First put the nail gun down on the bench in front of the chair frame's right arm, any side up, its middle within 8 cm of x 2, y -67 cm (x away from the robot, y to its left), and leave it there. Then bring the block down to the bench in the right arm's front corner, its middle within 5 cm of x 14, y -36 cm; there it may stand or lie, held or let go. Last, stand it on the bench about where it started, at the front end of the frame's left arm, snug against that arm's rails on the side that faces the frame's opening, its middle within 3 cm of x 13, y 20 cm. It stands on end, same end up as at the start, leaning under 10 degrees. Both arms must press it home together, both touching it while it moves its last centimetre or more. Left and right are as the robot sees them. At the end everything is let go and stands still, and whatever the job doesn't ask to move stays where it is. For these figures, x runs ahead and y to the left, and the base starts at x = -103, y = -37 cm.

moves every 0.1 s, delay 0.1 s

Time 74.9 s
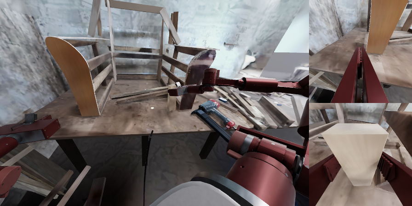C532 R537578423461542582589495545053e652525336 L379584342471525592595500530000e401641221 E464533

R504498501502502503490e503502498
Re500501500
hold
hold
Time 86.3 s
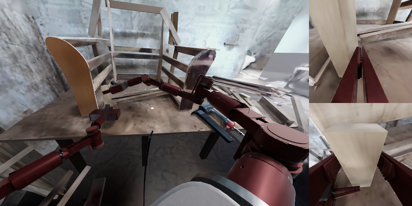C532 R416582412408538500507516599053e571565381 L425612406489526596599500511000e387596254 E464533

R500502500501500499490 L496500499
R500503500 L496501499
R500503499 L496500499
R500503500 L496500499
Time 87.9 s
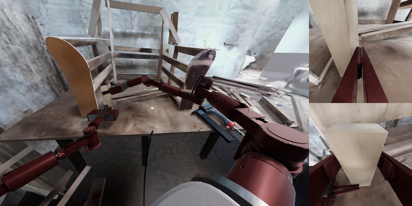C532 R415583411407538500507515599053e571566381 L423613406490526596600500510000e384595253 E464533

hold
hold
R498500500 L499500499
R497500500 L497500499
R497500499 L496500499
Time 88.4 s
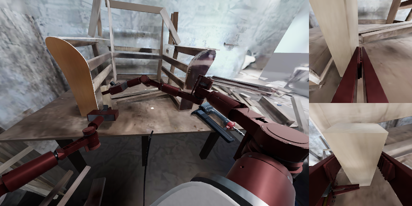C532 R415583411407538500506515599053e570566381 L423613405490526596599500510000e384595253 E464533

R498500499
R498500500 L498500500
R497500500 L497500500
R496501499 L496500499
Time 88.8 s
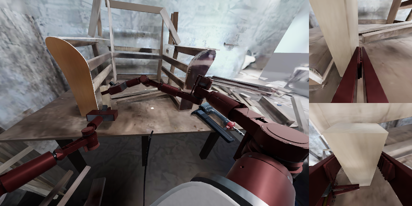C532 R414583411407538500506515599053e569566381 L421613405490526596599500510000e383595252 E464533

R498500499 L498500499
R498500499 L498499500
R497500499 L497500499
R496500500 L496500499
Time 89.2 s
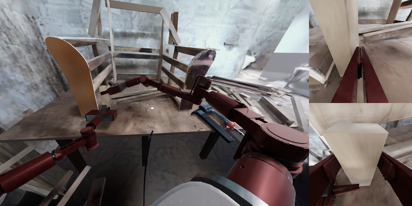C532 R413583411407538500506515599053e569566381 L420613405490526596599500510000e382595252 E464533

R498501500 L497500500
R498501499 L498500500
R497500499500500499490 L498500499
R497500499 L497500499
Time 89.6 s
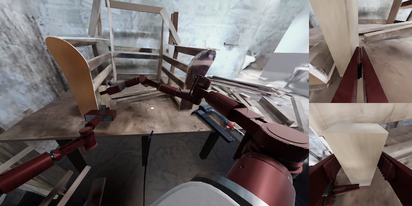C532 R411583410407538500506515599053e567566381 L419613405490526596599500510000e381595251 E464533

R498500499 L498500499
R498500500 L498500499
R497501499 L496500499
R496500499 L496499499
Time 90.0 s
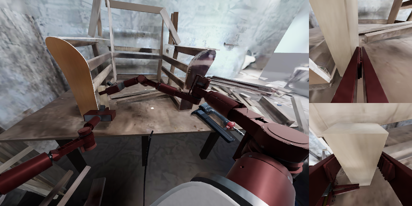C532 R410583410408538500506514599053e566565380 L418613404490526596599500510000e381595251 E464533

R498500500 L498499500
R499501499 L498500500
R498501499 L498500499
R497500500 L498500499
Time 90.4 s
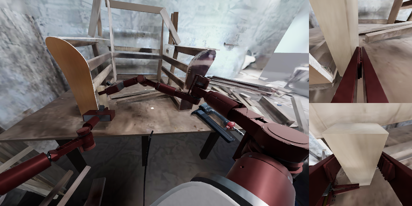C532 R409583410408538500506514599053e565565380 L417613404490526596599500510000e380595250 E464533

R498500499500500499490 L497500500
R498500499 L498500500
R497501500 L498500499
R497501500 L497500499
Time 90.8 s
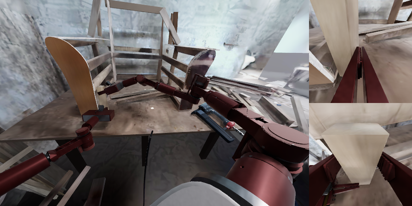C532 R409583410408539501507515599053e564565380 L416613404490526596600500510000e380595250 E464533

R500500500 L500500500
R500500500 L500500500
hold
hold
R500501500500500500532 L505499499
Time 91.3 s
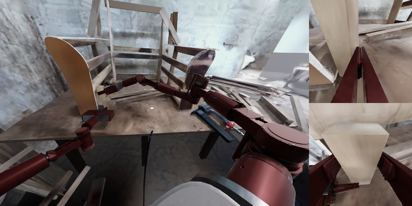C532 R408583410408539500507515599053e564565380 L416613404490526596600500510000e379595250 E464533

R500500500500500500532 L511498499
R499500500500500500521 L511498500
R506493499 L507493494
R513487499 L505487487
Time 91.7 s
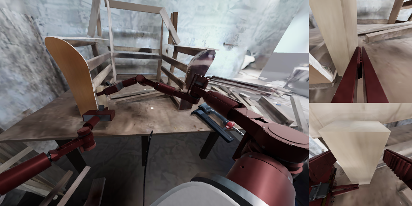C532 R409584410408540500507514599084e564564380 L417612403489526596599500511000e380595250 E464533

R511488501 L503486487
R507492501 L502489490
R506493500 L503490491
R506493500 L503490490
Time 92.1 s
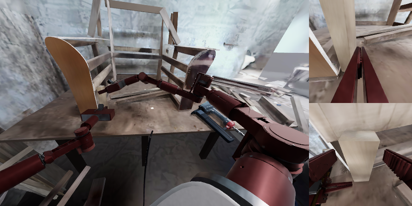C532 R413580410408540501507514599084e568562381 L419607399489526596599500511000e377593249 E464533

R506494500 L503490491
R506494500 L502489491
R503496500 L502494494
R511487500 L504484485
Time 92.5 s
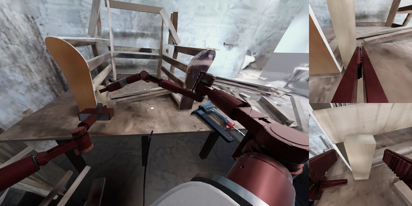C532 R415577410408540501507513599084e571560381 L420603395489526596599500511000e374591247 E464533

R521476499 L507471473
R527467500 L507467471
R530463500 L506469471
R525471500 L506476478
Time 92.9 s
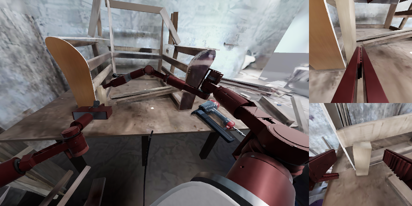C532 R424567409408540501507514599084e578556381 L422592384489526596599500511000e369588245 E464533

R519478501 L504482484
R509488500 L503491491
R502497500 L501498498
hold
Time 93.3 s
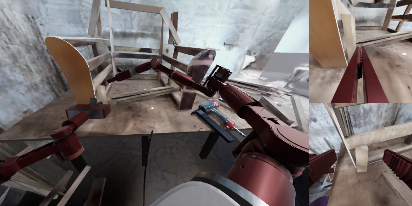C532 R431559409408540501507513599084e584552381 L424585379490526596599500511000e366585244 E464533

hold
hold
hold
hold
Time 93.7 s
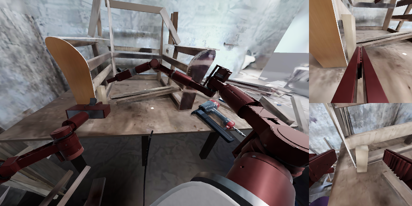C532 R431559409408540501507513599084e584552381 L423585379490526596599500511000e366585243 E464533

hold
hold
hold
hold
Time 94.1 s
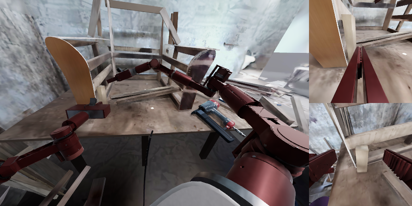C532 R431559409408540501507514599084e584552381 L423585379490526596599500511000e366585243 E464533

hold
hold
hold
hold
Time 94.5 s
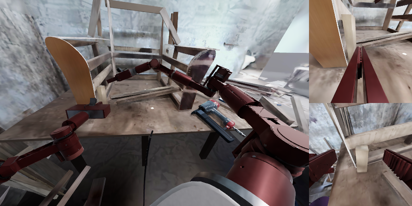C532 R431559409408540501507514599084e584552381 L423585379490526596599500511000e366585243 E464533

done
